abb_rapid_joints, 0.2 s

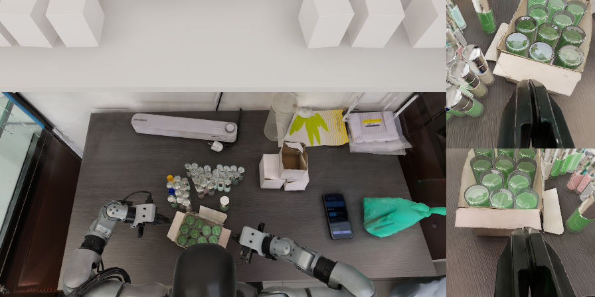R joints -21 -91 39 -46 53 6 16, 174 -61 120, 26 79 -56, 95 -31 1, 0. L joints -44 87 -51 6 -53 -15 -72, 226 153 114, -5 -83 -56, -100 6 0, 0. Camera 53 -16 1038, 42 -1 -91, 0 -100 1
T_ROB_R: MoveAbsJ [-21.5,-91.3,39.1,-46.5,53.3,6.0,15.8], vmax, fine, tool0;
T_ROB_R: g_MoveTo 0.0;
T_ROB_L: MoveAbsJ [-43.9,86.8,-50.6,5.8,-53.0,-15.3,-72.5], vmax, fine, tool0;
T_ROB_L: g_MoveTo 0.0;

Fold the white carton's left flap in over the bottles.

T_ROB_R: MoveAbsJ [-19.0,-89.6,40.4,-43.2,50.5,3.5,15.7], vmax, fine, tool0;
T_ROB_L: MoveAbsJ [-41.6,84.7,-51.1,11.0,-52.6,-19.4,-73.0], vmax, fine, tool0;
